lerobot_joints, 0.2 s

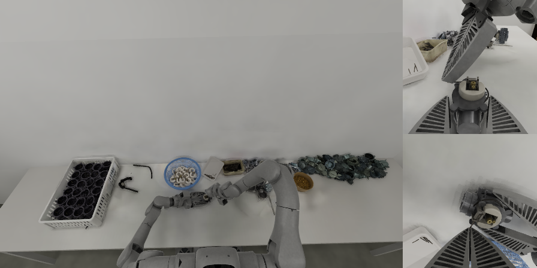R joints 46 -13 -155 -116 -44 -12 19, 508 13 71, 41 35 -84, -60 80 4, 0. L joints 67 38 22 -86 -17 -1 -56, 469 32 33, 25 -88 -41, -96 -28 0, 66. Camera -79 40 1299, 68 0 -73, -2 -100 -2
{"right_j1.pos": 46.3, "right_j2.pos": -12.8, "right_j3.pos": -155.0, "right_j4.pos": -116.3, "right_j5.pos": -44.1, "right_j6.pos": -12.1, "right_j7.pos": 18.9, "right_grip.pos": 0, "left_j1.pos": 66.9, "left_j2.pos": 38.3, "left_j3.pos": 22.3, "left_j4.pos": -85.8, "left_j5.pos": -16.9, "left_j6.pos": -0.9, "left_j7.pos": -56.2, "left_grip.pos": 55}

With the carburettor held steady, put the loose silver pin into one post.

{"right_j1.pos": 45.7, "right_j2.pos": -13.7, "right_j3.pos": -154.6, "right_j4.pos": -116.3, "right_j5.pos": -44.8, "right_j6.pos": -11.8, "right_j7.pos": 19.5, "right_grip.pos": 0, "left_j1.pos": 66.9, "left_j2.pos": 38.3, "left_j3.pos": 22.4, "left_j4.pos": -85.7, "left_j5.pos": -16.7, "left_j6.pos": -0.9, "left_j7.pos": -56.1, "left_grip.pos": 48}
